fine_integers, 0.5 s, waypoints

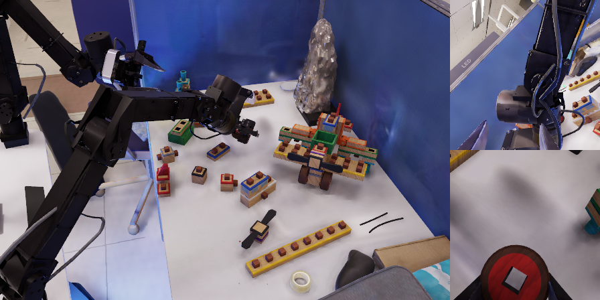R 563 3 68, 61 37 -71, 53 -85 1, 51. L 365 35 255, 55 -82 15, -45 -45 -77, 45. Camera 161 -819 740, 31 71 -63, 92 -40 0
56337,281,6832,-26241,-7596,-10939,5129,36542,3492,25498,11874,-16167,23428,4455

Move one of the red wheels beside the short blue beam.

59049,2951,4160,-26062,-7925,-10862,992,36542,3490,25479,11800,-16242,23484,4548
